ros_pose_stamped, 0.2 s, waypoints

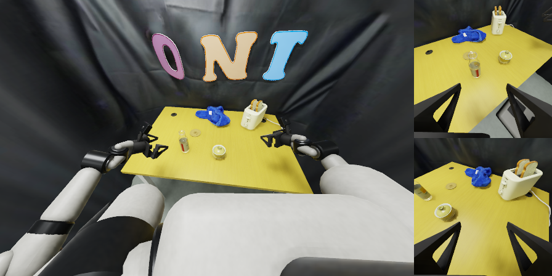R 526 -280 231, 78 36 -50, 42 -91 0, 89. L 448 294 248, 64 -58 -50, -67 -75 0, 89. Base. Camera 62 61 681, 70 0 -72, 1 -100 0
right_pose: {position: {x: 0.5262, y: -0.2803, z: 0.2309}, orientation: {x: -0.847, y: -0.185, z: -0.487, w: 0.109}}
right_gripper: {position: 0.0894}
left_pose: {position: {x: 0.4483, y: 0.2937, z: 0.2476}, orientation: {x: 0.810, y: -0.309, z: 0.466, w: 0.178}}
left_gripper: {position: 0.0894}
base: {forward: 0.0000, left: 0.0000, turn_left: 0.000}

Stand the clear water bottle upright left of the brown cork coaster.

right_pose: {position: {x: 0.5262, y: -0.2803, z: 0.2311}, orientation: {x: -0.846, y: -0.185, z: -0.487, w: 0.109}}
left_pose: {position: {x: 0.4483, y: 0.2937, z: 0.2475}, orientation: {x: 0.810, y: -0.308, z: 0.467, w: 0.178}}
left_gripper: {position: 0.0893}
base: {forward: 0.0097, left: -0.0012, turn_left: 0.000}
